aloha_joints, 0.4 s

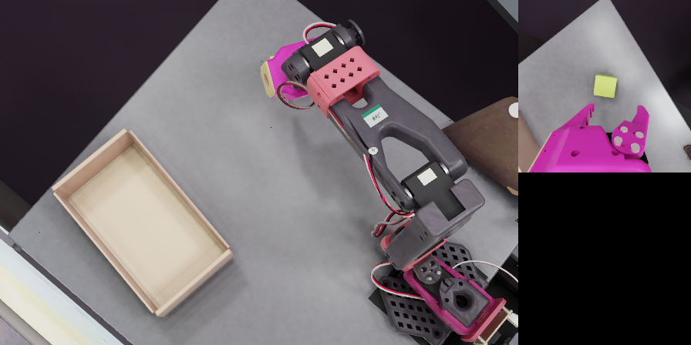R joints 14 5 6 67 -105, 224 -61 58, 22 -5 -98, -52 -85 -7, 53. Camera 85 149 806, 13 -15 -98, -74 -67 0
[0.244, 0.086, 0.101, 1.171, -1.838, 0.46]

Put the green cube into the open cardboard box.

[0.264, 0.351, -0.247, 1.300, -1.909, 0.45]
